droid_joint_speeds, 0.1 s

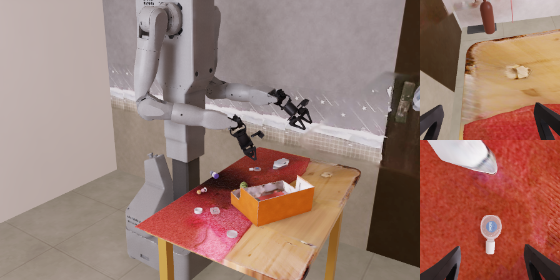R joints 6 -9 34 90 7 -50 12, 417 53 83, 36 33 -87, 67 -74 0, 62. L joints -6 8 1 -98 1 40 -1, 596 297 228, 78 10 -61, 2 -99 -14, 89. Torso joints -112. Base. Head 0 66. Camera 1401 -1640 884, -56 75 -34, 80 60 0

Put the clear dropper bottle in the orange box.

[0.04, 0.15, -0.11, -0.18, 0.17, 0.11, 0.02, 0.31, 0.00, 0.00, 0.00, 0.00, 0.00, 0.00, 0.00, 0.01, 0.000, 0.000, 0.000, 0.00, 0.00, 0.00]
